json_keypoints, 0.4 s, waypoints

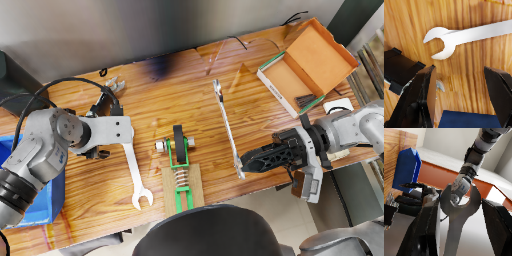R 160 -91 211, -7 100 -3, -32 1 95, 39. L 304 135 83, 10 -26 -96, -97 17 -15, 46. Camera 87 15 698, 30 -8 -95, -27 -96 0
{"right": {"points": [168.3, -210.4, 214.4, 169.6, -91.0, 182.5, 150.8, -90.5, 238.6]}, "left": {"points": [291.2, 166.4, 198.4, 271.2, 141.0, 78.2, 335.8, 129.6, 88.2]}}

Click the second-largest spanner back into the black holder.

{"right": {"points": [175.2, -183.5, 213.8, 157.0, -65.2, 200.8, 150.8, -65.8, 219.8]}, "left": {"points": [303.3, 171.3, 201.1, 286.2, 137.4, 82.3, 353.1, 138.4, 91.6]}}
